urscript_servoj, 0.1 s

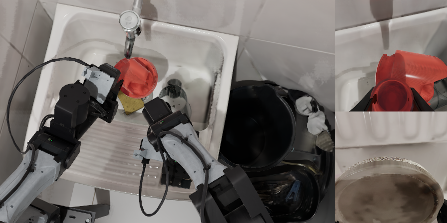R joints 42 110 61 -56 0 -49, 191 -58 -13, -18 -16 -97, 98 -1 -19, 92. L joints -13 72 26 13 5 3, 341 137 98, 79 -27 -55, -32 -95 1, 32. Camera 111 -35 1073, 18 4 -98, 19 -98 0
servoj([0.7356, 1.9132, 1.0660, -0.9708, -0.0041, -0.8493]) # right
rq_move(15) # right
servoj([-0.2239, 1.2631, 0.4482, 0.2317, 0.0860, 0.0520]) # left
rq_move(172) # left

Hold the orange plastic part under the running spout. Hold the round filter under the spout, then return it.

servoj([0.7363, 1.9050, 1.0701, -0.9662, -0.0051, -0.8468]) # right
rq_move(33) # right
servoj([-0.2280, 1.2624, 0.4551, 0.2306, 0.0837, 0.0490]) # left
rq_move(190) # left
